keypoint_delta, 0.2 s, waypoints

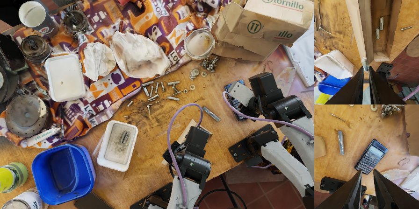R 322 823 39, -5 99 13, 55 -8 83, 24. L 65 790 -150, -11 99 -7, 74 4 -67, 10. Camera 948, 0 100 4, 100 0 0

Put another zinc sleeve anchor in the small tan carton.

R500500500497500496502500504 L527517464502500509515501492
